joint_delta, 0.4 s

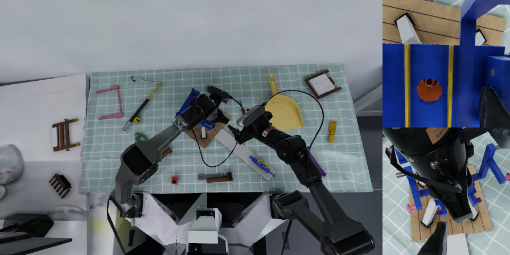R joints 22 60 -50 24 35 -31, 274 -129 269, 58 50 -64, 65 -76 0, 84. L joints -46 117 -106 4 69 -19, 334 -37 159, 22 -13 -97, -50 -86 0, 14. Camera 0 -11 1062, 30 6 -95, 1 -100 -6

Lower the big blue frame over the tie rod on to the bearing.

R500500500500500500501 L503503526499470506486
